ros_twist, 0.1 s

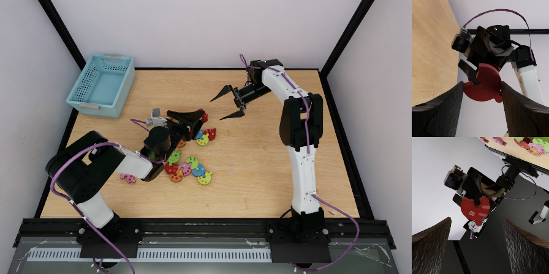R 388 -49 175, -24 87 -43, -74 -45 -50, 69. L 349 17 179, 88 -48 -3, 2 -2 100, 49. Camera -119 -3 849, 50 0 -86, 0 -100 0

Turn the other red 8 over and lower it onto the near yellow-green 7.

right_twist: {linear: {x: 0.000, y: 0.000, z: 0.000}, angular: {x: 0.00, y: 0.00, z: 0.00}}
right_gripper: {position: 0.068}
left_twist: {linear: {x: 0.000, y: 0.000, z: 0.000}, angular: {x: 0.00, y: 0.00, z: 0.00}}
left_gripper: {position: 0.036}
